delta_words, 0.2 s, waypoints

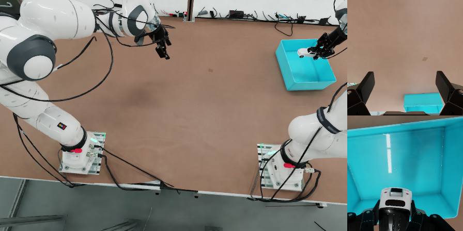R 801 914 797, -25 97 2, -10 0 -99, 50. L -21 820 725, 42 91 -4, 9 0 100, 88. Camera 1085, 0 91 41, 100 0 0

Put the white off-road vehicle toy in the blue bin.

R right 22 down 75 away 14 ccw 1 tipleft 1 close 40 L right 0 open 1
